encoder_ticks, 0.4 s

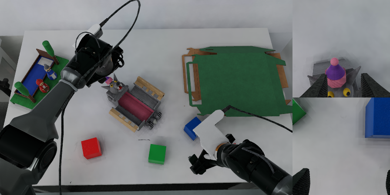R joints 37 66 -33 0 40 -4, 179 -155 89, 29 24 -93, 64 -77 0, 75. L joints -26 110 -99 8 67 -75, 414 131 141, 26 4 -96, 72 -67 17, 35. Camera 4 -3 850, 42 1 -91, 0 -100 -1
2472,2804,1676,2051,2507,2007,75,1749,3300,927,2137,2809,1190,35

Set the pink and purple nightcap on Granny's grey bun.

2472,2804,1676,2051,2507,2007,76,1748,3302,923,2127,2841,1184,35
